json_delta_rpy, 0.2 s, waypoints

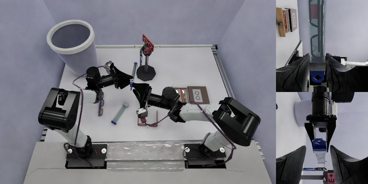R 268 58 206, 30 95 -4, 9 2 100, 49. L 329 76 205, 38 -93 -4, 10 0 99, 30. Camera -112 42 851, 49 0 -87, -1 -100 0

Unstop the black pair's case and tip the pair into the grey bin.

{"right": {"position": {"x": 5.3, "y": 7.4, "z": 2.0}, "rotation": {"roll": 0.1, "pitch": -0.7, "yaw": -0.8}, "grip": 0.58}, "left": {"position": {"x": 0.8, "y": -0.1, "z": 0.1}, "rotation": {"roll": -0.2, "pitch": -0.4, "yaw": 0.0}, "grip": 0.00}}
